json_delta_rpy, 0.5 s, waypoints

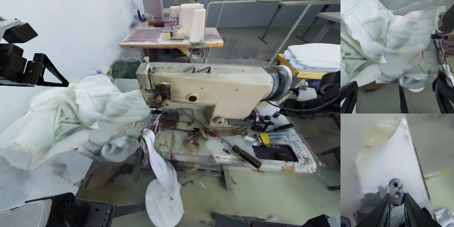R 433 -479 58, 53 -13 -84, -25 -97 -1, 21. L 271 354 322, 49 -1 -87, 0 -100 1, 98. Camera 61 5 476, 62 9 -78, 9 -100 -5

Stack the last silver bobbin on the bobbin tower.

{"right": {"position": {"x": 10.3, "y": -1.1, "z": -5.9}, "rotation": {"roll": -0.7, "pitch": 0.0, "yaw": -0.3}, "grip": 0.17}, "left": {"position": {"x": 0.0, "y": -0.1, "z": 0.0}}}
